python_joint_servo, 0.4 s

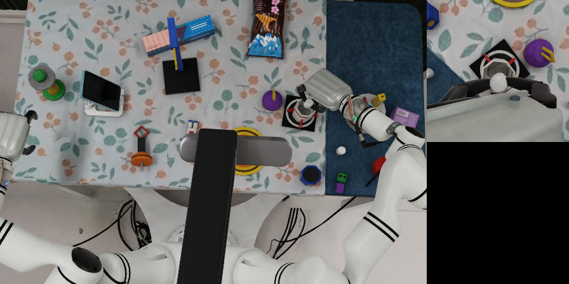R joints 60 -66 -19 -65 -105 53 45, 453 -253 110, -18 19 -97, 71 71 0, 15, tips -4 83 127, -2 122 134, -12 91 82, -30 90 78, -49 95 76. L joints -37 -45 39 -108 74 89 1, 324 443 185, 23 -29 -93, 96 -6 26, 63, tips 16 56 135, 17 137 142, 22 87 83, 39 88 76, 57 95 71. Camera 70 -19 1449, 20 1 -98, 5 -100 0
right.servo_j([1.048, -1.152, -0.339, -1.137, -1.827, 0.931, 0.785])
right.gripper.move(0.015)
right.move_thumb(-0.004, 0.083, 0.127)
right.move_index(-0.002, 0.122, 0.134)
right.move_middle(-0.012, 0.091, 0.082)
right.move_ring(-0.030, 0.090, 0.078)
right.move_little(-0.049, 0.095, 0.076)
left.servo_j([-0.647, -0.789, 0.677, -1.879, 1.291, 1.562, 0.026])
left.gripper.move(0.063)
left.move_thumb(0.016, 0.056, 0.135)
left.move_index(0.017, 0.137, 0.142)
left.move_middle(0.022, 0.087, 0.083)
left.move_ring(0.039, 0.088, 0.076)
left.move_little(0.057, 0.095, 0.071)

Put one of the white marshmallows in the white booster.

right.servo_j([1.028, -1.189, -0.335, -1.105, -1.823, 0.933, 0.773])
right.gripper.move(0.014)
left.gripper.move(0.068)
left.move_index(0.017, 0.136, 0.142)
